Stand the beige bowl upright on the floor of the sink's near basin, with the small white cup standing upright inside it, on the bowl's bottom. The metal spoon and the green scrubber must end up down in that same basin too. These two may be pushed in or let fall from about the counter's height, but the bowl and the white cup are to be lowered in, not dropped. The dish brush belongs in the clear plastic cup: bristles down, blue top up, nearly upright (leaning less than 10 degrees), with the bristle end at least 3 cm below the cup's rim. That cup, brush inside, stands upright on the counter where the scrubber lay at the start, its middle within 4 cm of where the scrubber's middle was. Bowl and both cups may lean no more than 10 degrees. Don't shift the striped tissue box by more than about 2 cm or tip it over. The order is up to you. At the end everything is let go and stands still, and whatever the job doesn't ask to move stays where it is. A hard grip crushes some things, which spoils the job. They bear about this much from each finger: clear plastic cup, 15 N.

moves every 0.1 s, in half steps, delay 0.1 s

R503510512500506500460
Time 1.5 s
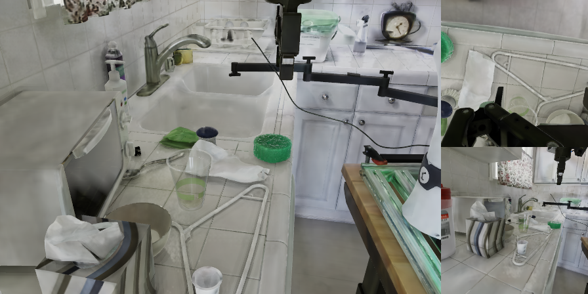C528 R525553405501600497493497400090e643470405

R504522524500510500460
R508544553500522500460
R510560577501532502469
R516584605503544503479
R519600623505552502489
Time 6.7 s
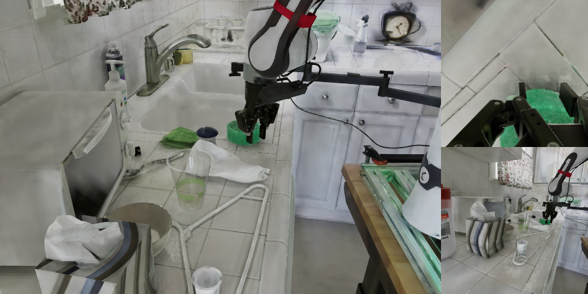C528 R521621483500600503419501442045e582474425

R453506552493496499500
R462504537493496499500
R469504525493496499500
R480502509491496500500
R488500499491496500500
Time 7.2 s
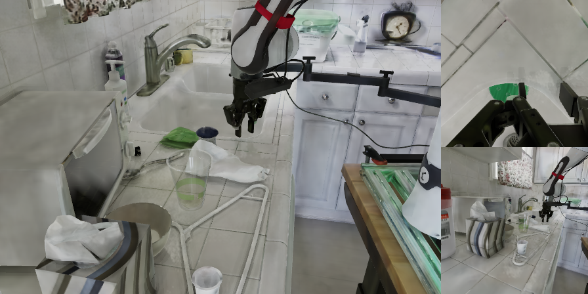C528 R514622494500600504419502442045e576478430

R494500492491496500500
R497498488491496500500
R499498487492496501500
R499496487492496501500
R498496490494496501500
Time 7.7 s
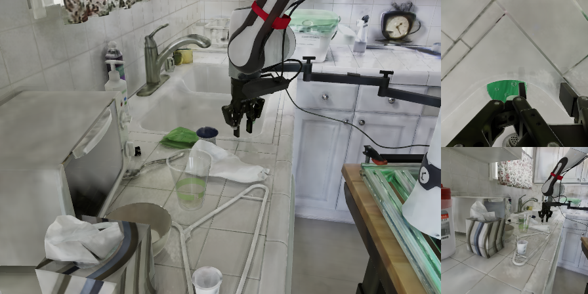C528 R514623494501600502419502442045e575479430

R497496493
R498496495
R498498496
hold
hold
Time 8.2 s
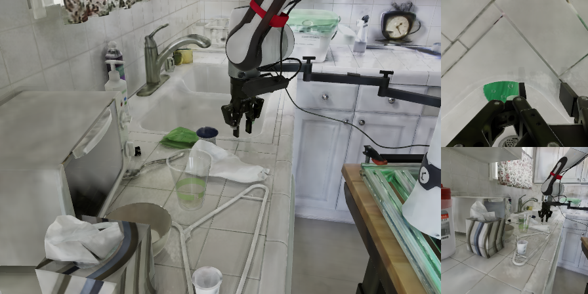C528 R513622493501600500420500440045e576479430

hold
R507480490
R511462484
R514442459501500502523
R516428434503498501523
R515432386505496502520
R511442348508496503510
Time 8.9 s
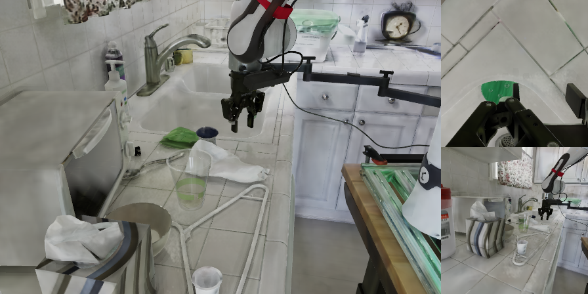C528 R513615488499600499421499439068e581475426

R508452317511496504500
R507458304512496508500
R506462302513494510500
R507466304514492511500
R507470309513490514500
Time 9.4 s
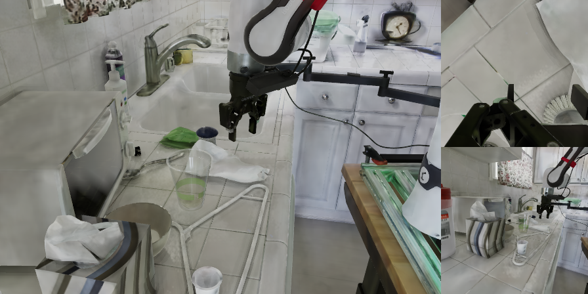C528 R511609457499600502424501434069e592468415

R504474312513486514500
R504478312511482515500
R502482313511478515500
R498486313511476515500
R496490314509474516500
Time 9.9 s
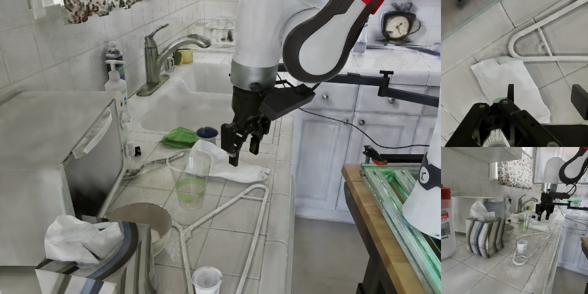C528 R510605418493599508435501424069e604465406

R490492314509472516500
R484494317507472516500
R473496317507474516500
R463496317505476515500
R449498317502478514500
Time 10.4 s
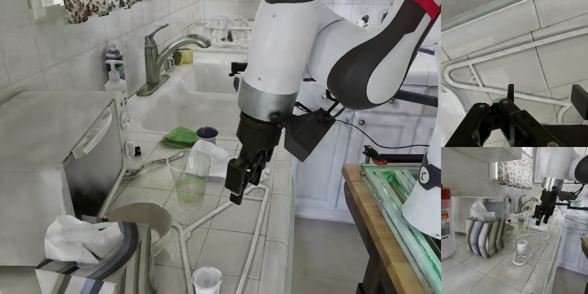C528 R508603384484598511452502412069e604466400

R440504315501480513500
R440508334500484511500
R444512354501488508500
R455514389500494504500
R464514413502496504500
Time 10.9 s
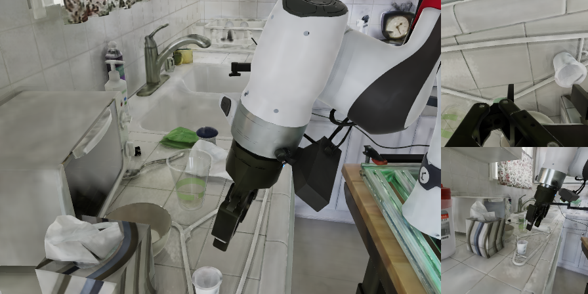C528 R499601356476597510463500407069e596468397

R474514437
R482512453
R490510467
R494508476
R497508484
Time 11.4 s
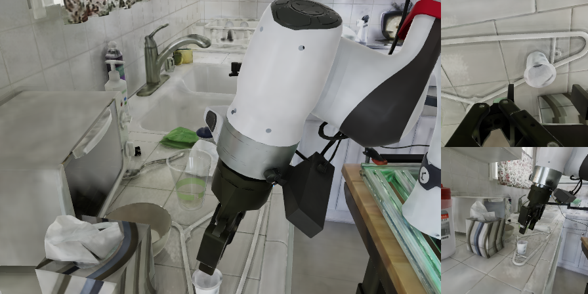C528 R495602349475596510465500406069e589469395

R500506485
R501506487
R502506486
R501506488
R501506493
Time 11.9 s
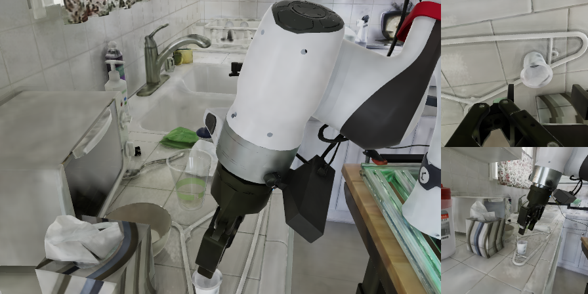C528 R496603347475596510464501407069e588470395

hold
R497502503
R495500504
R497498503
hold
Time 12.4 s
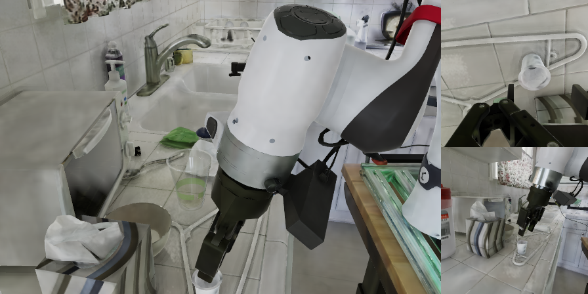C528 R495603347475596510463501407069e588470395

hold
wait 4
R497518503
R492536508500498500500
R484564509
R477586508
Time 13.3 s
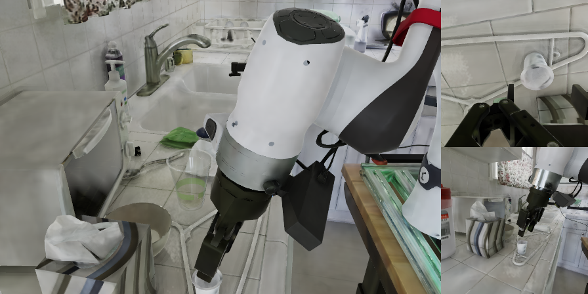C528 R495605348474596512464502407069e586471395

R476586500
R476580495493500499500
R480560489493500499500
R483542486494500501500
R488522483495500502500
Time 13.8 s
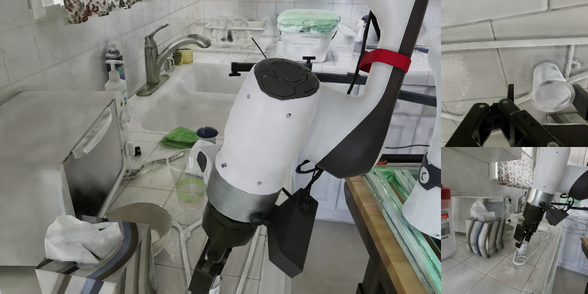C528 R492619351476596512465503407069e575476394

R493510484495500502500
R495504485495500502500
R497502488495500502500
R496502491495500502500
R498502490495500502500
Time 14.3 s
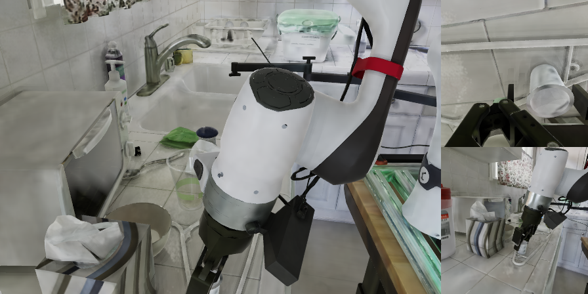C528 R491620350475596512465502406069e573477393

R499504492496500502460
R500504496496500500460
R501502497497500499460
R502500499498500501460
R503500501500500500460
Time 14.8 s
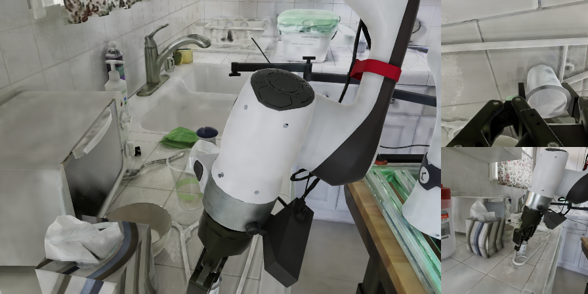C528 R491620349474596510465500406047e573477393

R503500501500500500460
R503500503500500500460
hold
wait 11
R503480503
R502460504
